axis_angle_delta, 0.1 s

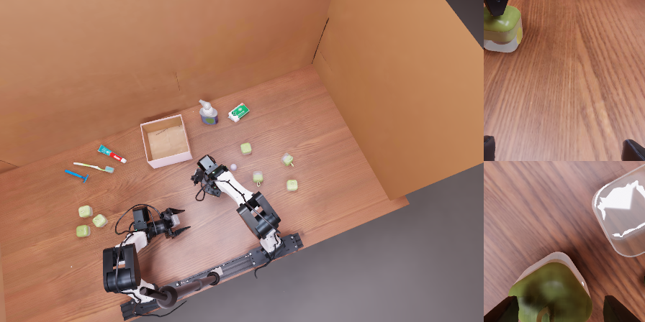R 337 -116 63, 11 16 -98, 77 -64 -2, 46. L 252 48 52, -1 -91 -41, -100 0 1, 69. Camera 3 -113 1429, 28 -11 -95, -37 -93 0

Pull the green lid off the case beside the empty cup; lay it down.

right position: -0.6 0.9 2.1; rotation: 0.61 -0.30 0.73 16.3; gripper: 6.5
left position: 0.8 -0.9 -0.2; rotation: 0.01 0.06 -1.00 0.8; gripper: 7.0
